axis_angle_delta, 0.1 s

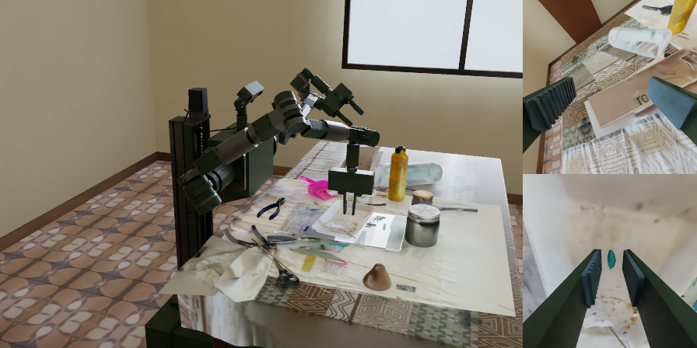R 510 -60 22, 0 0 -100, 100 1 0, 24. L 418 471 228, 77 -1 -63, -33 -86 -38, 86. Base. Head 0 40. Camera 816 -1811 799, -32 88 -34, 94 34 0

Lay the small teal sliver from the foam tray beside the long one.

right position: 0.0 -0.1 0.0; rotation: -0.96 0.20 0.17 0.1; gripper: 0.0
left position: 0.0 0.0 0.0; rotation: -0.49 -0.34 0.80 0.1
base: 0.0 0.0 0.0
